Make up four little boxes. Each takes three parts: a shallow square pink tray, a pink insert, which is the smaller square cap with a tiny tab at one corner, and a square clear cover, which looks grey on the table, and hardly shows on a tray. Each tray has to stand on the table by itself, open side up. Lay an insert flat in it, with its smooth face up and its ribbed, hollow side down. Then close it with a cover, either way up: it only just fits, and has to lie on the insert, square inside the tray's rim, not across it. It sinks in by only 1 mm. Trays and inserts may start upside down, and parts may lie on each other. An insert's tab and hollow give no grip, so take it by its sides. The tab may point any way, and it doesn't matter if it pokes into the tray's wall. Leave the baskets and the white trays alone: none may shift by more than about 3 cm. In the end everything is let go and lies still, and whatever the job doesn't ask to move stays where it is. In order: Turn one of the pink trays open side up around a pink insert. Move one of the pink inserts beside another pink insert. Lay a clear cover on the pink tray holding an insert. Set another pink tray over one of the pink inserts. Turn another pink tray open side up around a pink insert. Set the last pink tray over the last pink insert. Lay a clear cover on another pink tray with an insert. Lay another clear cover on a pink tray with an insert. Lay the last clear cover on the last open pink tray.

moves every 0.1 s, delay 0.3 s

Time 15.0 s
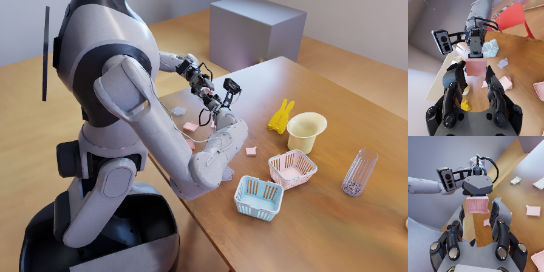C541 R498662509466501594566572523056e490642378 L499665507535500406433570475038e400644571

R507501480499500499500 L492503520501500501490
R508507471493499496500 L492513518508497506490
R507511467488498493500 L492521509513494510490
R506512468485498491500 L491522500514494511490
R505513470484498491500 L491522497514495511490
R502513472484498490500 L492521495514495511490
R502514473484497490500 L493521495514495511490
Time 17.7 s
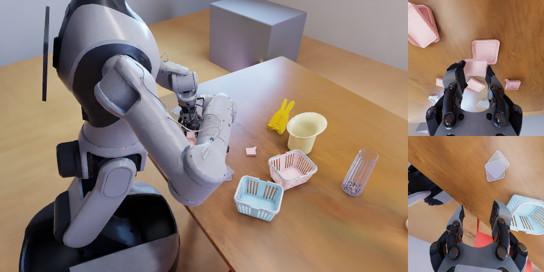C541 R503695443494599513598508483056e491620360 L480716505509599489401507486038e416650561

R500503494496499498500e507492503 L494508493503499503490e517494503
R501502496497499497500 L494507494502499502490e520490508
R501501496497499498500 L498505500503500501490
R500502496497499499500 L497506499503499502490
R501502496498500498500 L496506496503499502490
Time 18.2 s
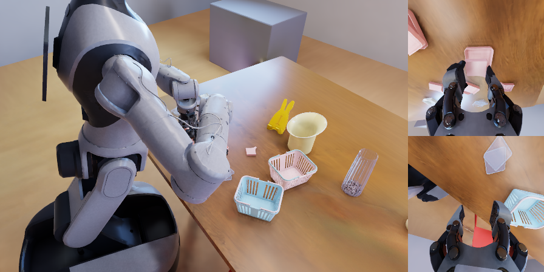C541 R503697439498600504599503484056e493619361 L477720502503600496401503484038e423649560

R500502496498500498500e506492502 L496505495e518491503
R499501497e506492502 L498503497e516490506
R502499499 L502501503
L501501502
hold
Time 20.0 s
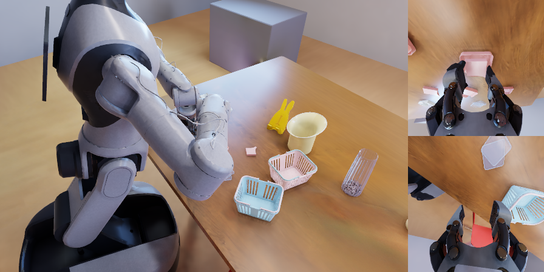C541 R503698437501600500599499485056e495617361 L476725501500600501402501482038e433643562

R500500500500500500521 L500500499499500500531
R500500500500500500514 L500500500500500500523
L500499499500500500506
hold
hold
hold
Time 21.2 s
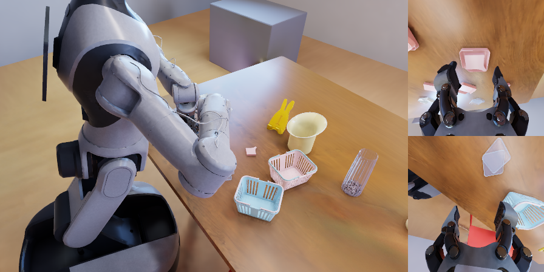C541 R504700442501600500600499492077e498620366 L475720502500600500402500479067e432642565

R507509528499488500500 L493500536500482500500
R506510529500488500500 L493500536500482500500
R505511529501489500500 L492500536500482500500e482483520
R505511529500489500500e514497531 L493500536500481500500e483481519
R505511528500489500500e514494533 L494499538501481500500
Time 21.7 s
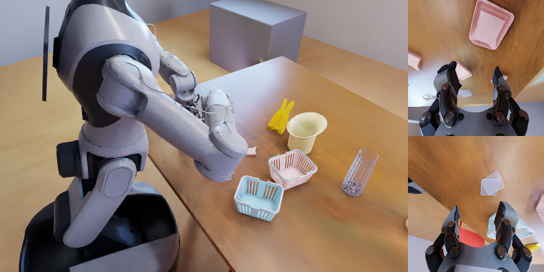C541 R507705455501600499599499513077e506622380 L472718518500600501414501449067e425634576

R507509528500488499500 L493500536501481500500
R506510528500488499500 L493500536501481500500
R505510529500488499500 L492500536500482500500
R504511529500489500500e506498533 L493500536500482500500
R504511529500489500500e505497534 L493500537501481501500
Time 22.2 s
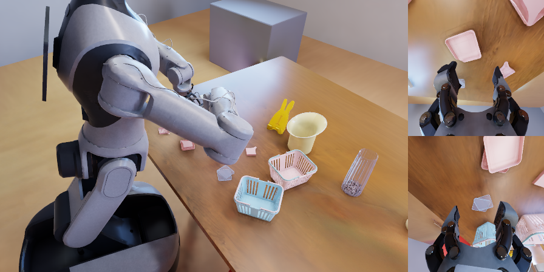C541 R510711469500600500595500532077e511622395 L469718535500600501436501423067e416627584

R506510528499489499500 L493502537501481501500
R505510526500490499500 L494502534500483500500
R503507520500493500500 L494502525500488500500
R502506514500496500500 L496504520501492500500
R501506512 L496507517501494500500
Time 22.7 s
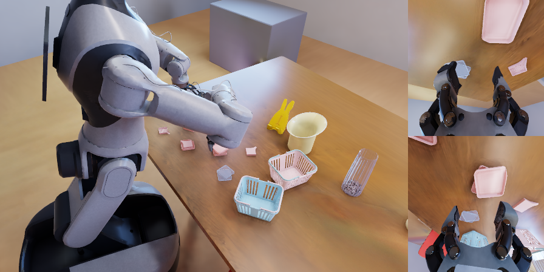C541 R512716482501600500587499549077e513623409 L467718551500600500464500407067e407621588

R500506509500498500500 L496507516501495500500
R499504507 L497506514500496500500
R499503506499498500500 L498504511500496500500
R499503505 L498503510500497500500
R499503505 L498503508500497500500
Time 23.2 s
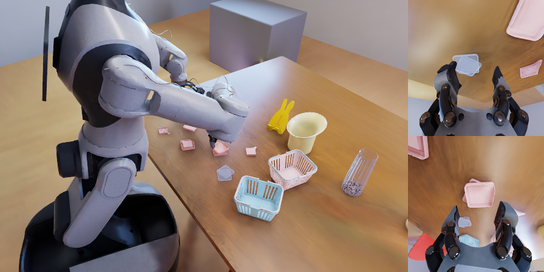C541 R514719489501600501584499554077e512624416 L465721559500600501475501403067e403618590

R499504504500498501500 L498504509
R499504505 L498504509500498501500
R500503503 L498503507
R499501502 L499501504
hold
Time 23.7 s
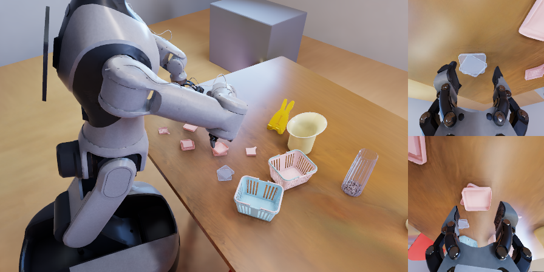C541 R514720491501600500583499556077e511624419 L465722563500600500480500402067e402618590

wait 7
R500504500 L500503501
R499507499 L500505501
R498508499 L499507500
R498508499 L500507499
R499508499 L499507499
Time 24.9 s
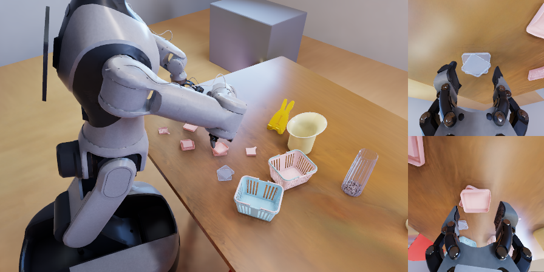C541 R514721492501600500583499556077e511625420 L465723565499600501481500402067e402618590

R499507499 L499506499
R499504499 L499504499
R499501500 L499502499
hold
hold
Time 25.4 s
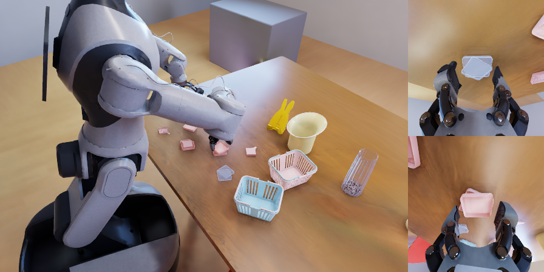C541 R514724491501600500583499556077e510627421 L465726565499600500481500402067e403619589

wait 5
R500500500500499500471 L500500499500500500474
R500500500500499500471 L500500499500500500474
R501500500500500500481 L500500500500500500483
R501500500500500500490 L500500500500500500493
R501500500500500500490 L500500500501500500493
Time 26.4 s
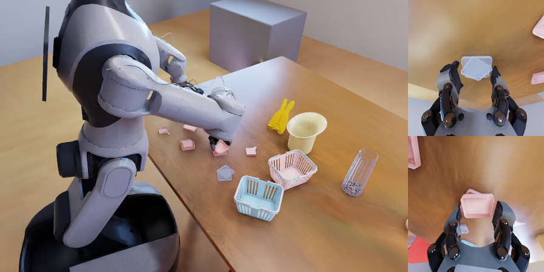C541 R514725491501600500582500557064e510627421 L464726565499600500481500402054e403619589

R500499500500500500490 L500500500501500500493
R499489499500501500490 L500496500
R498479499500502500490 L500493500
R490480493501509499490 L500491501
R482486486501516499490 L501490502
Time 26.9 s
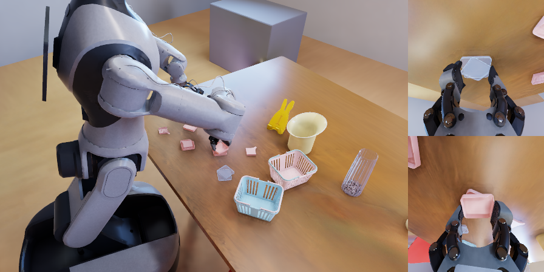C541 R513724491500600500583500557060e510627420 L464726565499600501481501402049e403619589

R474494480500518501490 L502489502
R474498479500518501490 L502489501
R473501479500518501490 L502490501
R474503480500517501490 L502491502
R481502486500511501490e501498491 L502493502
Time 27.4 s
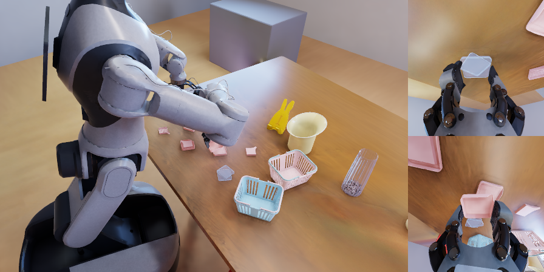C541 R506717486502600500593498536060e511626413 L464722564499600501480501402049e402618590

R486505489500506501490e503495496 L501494502
R490506490499504499490 L501495501
R490507490499503500490 L501496502
R490506492500502501490 L502496502
R492505493500503500490 L501496502
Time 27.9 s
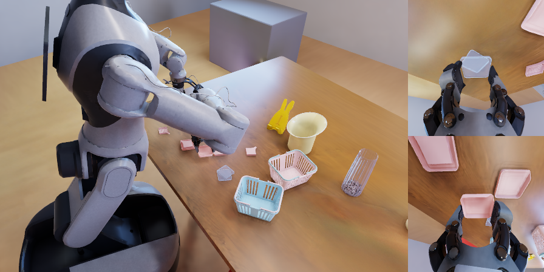C541 R496719479501600500599499515060e511627407 L464720564499600501480501402049e401616590

R492504494e502497500 L502497501
R492504494500502500490e503495501 L501497501
R495503495 L501497502
R495503496500501500490 L501497502
R496502496 L502497502
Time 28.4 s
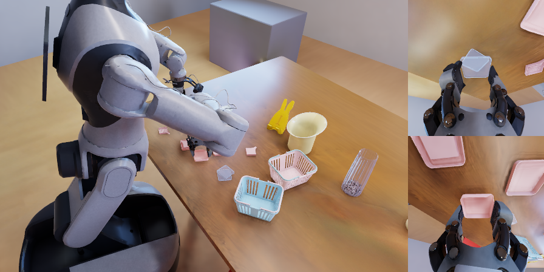C541 R492722476501600500599499510060e510628406 L464719564499600501480501402049e401616591

R497502497 L502498501
R499501498 L501498501
L501498501
hold
hold
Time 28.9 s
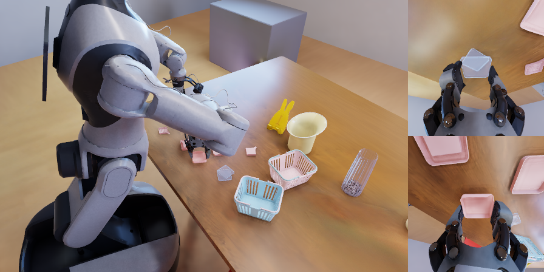C541 R491723475501600500600499510060e510627405 L464718564499600501480501402049e401615591

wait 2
R499504500500501501490
R499507500
R500508500
R500507501
R500508501
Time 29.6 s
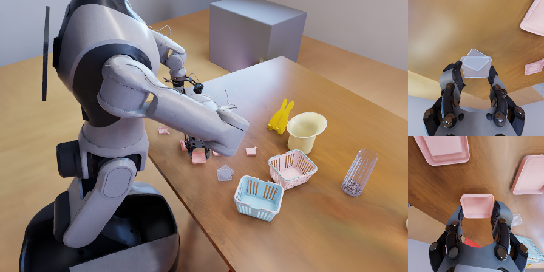C541 R490723474501600500600499509060e510628405 L464718565499600501481501402049e401615591

R500507501501500501490
R500504500
R501502499
hold
hold
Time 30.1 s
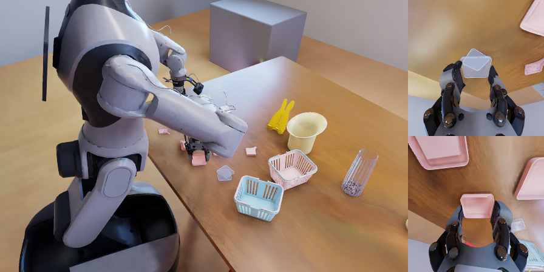C541 R490727475500600501600500508060e509629406 L464718565499600501481501402049e401615591

hold
R501500500500500500514
R501500500500500500514
R500500500500500500511
hold
hold
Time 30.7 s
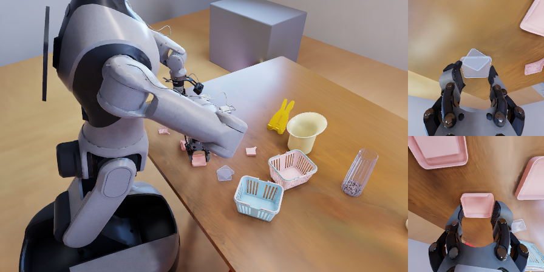C541 R490727475499600501600500508065e509629405 L464718565499600501481501402049e401615591

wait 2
R500492500 L503500485500507500490
R500485500 L506500470499515500490
R501487501 L505501473498512499490
R506486503 L504501475500512500490
R509483502 L505500470501516500490
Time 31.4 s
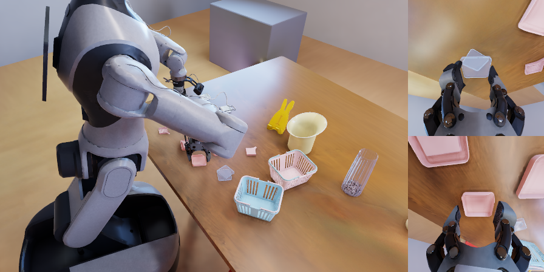C541 R490726474499600501600501508072e510629405 L465717562499600502475502403049e402616590

R508486503 L505500472499513500490
R517490505500501499500 L504500475499512500490
R527492507e506488505 L505500471500516500490
R525494507e506488505 L504501474499512500490
R527496507500502498500 L504501476499511500490
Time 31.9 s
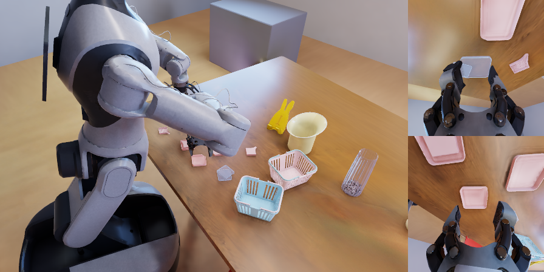C541 R492720475499600501600501508072e511626404 L467717549500600501454501411049e408621588

R530499507 L505500474500515500490
R529499507 L504500474500513500490
R530498509500502499500 L504500474500512500490
R532498510 L505501471500515500490
R530498509501502499500 L505500474499513500504e521503494
